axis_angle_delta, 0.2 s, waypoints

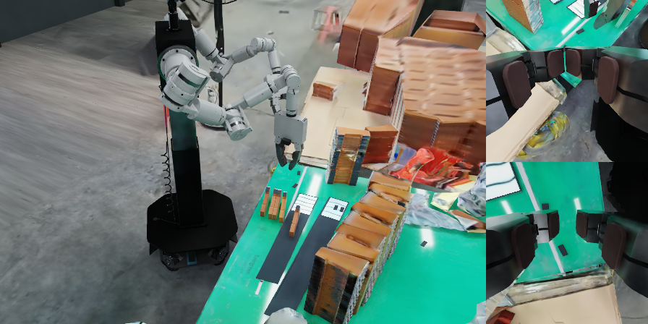R 488 -267 98, -1 -1 -100, -67 74 0, 36. L 544 -55 196, 10 -65 -75, -97 -22 7, 13. Base. Camera -30 -1945 1313, 14 81 -56, 98 -17 0

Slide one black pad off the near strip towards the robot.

right position: 0.5 -0.1 -0.6; rotation: 0.80 0.03 0.59 0.3
left gripper: 1.2
base: 0.0 0.0 0.0
